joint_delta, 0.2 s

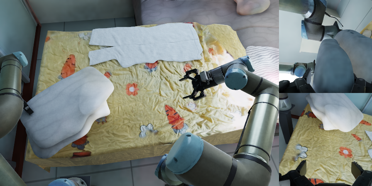R joints 55 -92 103 -71 -53 30, 452 -258 284, 2 72 -69, 96 17 20, 88. L joints 114 -53 75 -42 -110 74, 366 509 184, -66 -67 -34, 12 35 -93, 71. Camera -4 -6 1125, 46 -4 -89, -3 -100 3

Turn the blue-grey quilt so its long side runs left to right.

R513536489523515559500 L482525457520521510461
